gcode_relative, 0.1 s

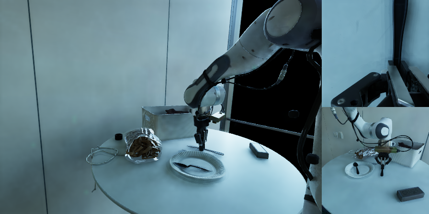R 470 -202 16, -10 -3 -99, -27 96 0, 14. Camera 23 467 343, 75 -64 -16, -65 -76 4

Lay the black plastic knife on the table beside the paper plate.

G91 G1 X0.0 Y0.0 Z0.0 A0.0 B0.0 C0.0 S0.4
